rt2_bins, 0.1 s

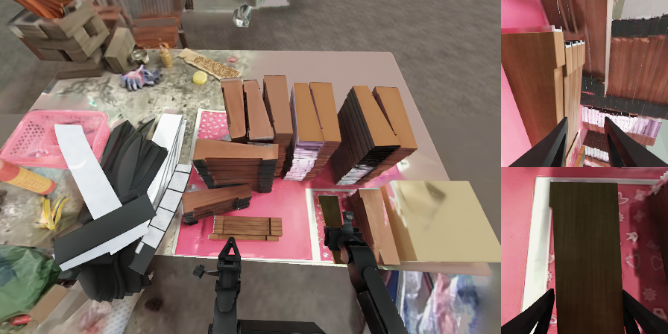R 733 -166 41, 57 0 -82, 1 -100 0, 66. L 667 205 110, 94 1 -33, 33 -1 94, 37. Base. Camera 611 138 806, 43 2 -90, 3 -100 -1

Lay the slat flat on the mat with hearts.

0 128 128 128 128 128 128 139 128 128 128 128 128 128 158 128 128 128
